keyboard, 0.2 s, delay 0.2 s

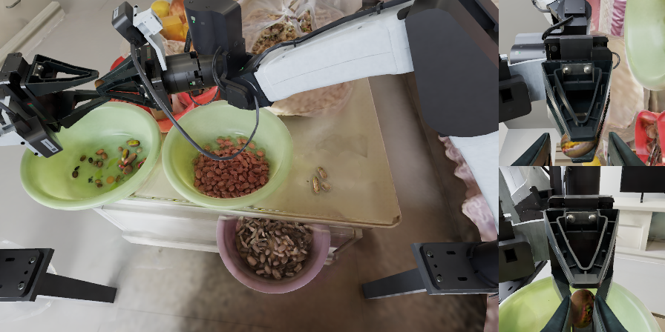R -215 256 303, -97 2 -25, -25 2 97, 15. L -234 254 300, 97 1 26, -1 100 -1, 38. Camera 437, 1 85 53, 100 -1 0

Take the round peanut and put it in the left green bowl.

R> x2 L> r1 x11
